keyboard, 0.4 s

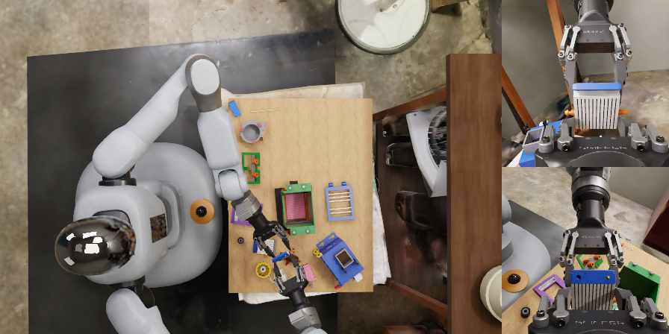R 142 1713 -275, -28 59 76, 83 -24 50, 54. L 145 1743 -266, 55 32 -77, -83 24 -50, 54. Camera 1992, 2 100 1, 100 -2 0

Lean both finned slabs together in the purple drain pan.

R> r1 w1 x36 L> x41
